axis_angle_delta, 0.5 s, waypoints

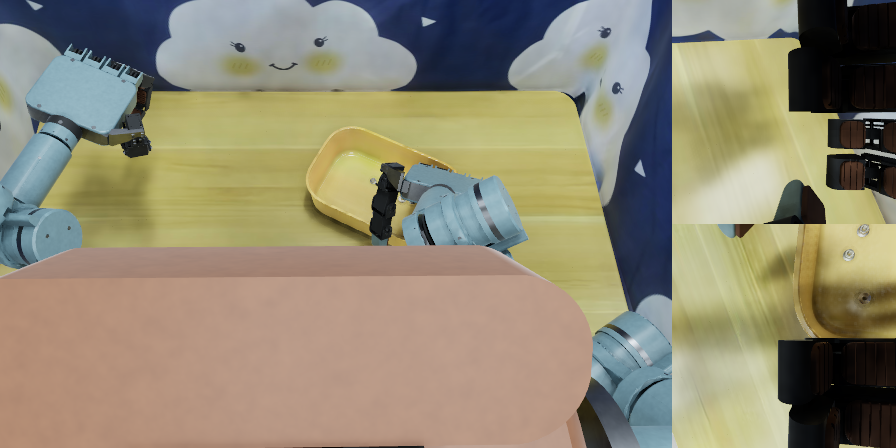R 384 -138 66, -53 29 -80, -50 66 56, 142, tips -77 -43 123, -125 -203 93, -99 -215 89, -14 -81 61, 5 -92 53. L 508 272 167, 2 16 -99, 100 9 4, 18, tips -72 83 100, -69 107 104, -47 120 105, -12 82 60, 8 91 52. Camera 8 -14 846, 44 -2 -90, -1 -100 1

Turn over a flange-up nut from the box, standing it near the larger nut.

right position: 0.0 0.1 -0.3; rotation: 0.87 0.31 0.39 0.1; gripper: 14.5; thumb: 0.0 0.0 0.0; middle: 0.0 0.0 0.0; ring: 0.0 0.0 0.0; little: 0.0 0.0 0.0
left position: 0.0 0.0 0.0; rotation: 0.89 -0.33 0.30 0.1; gripper: 1.9; thumb: 0.1 0.0 0.0; index: 0.0 0.0 0.0; middle: 0.0 -0.1 0.0; ring: 0.0 0.0 0.1; little: 0.0 0.0 0.1
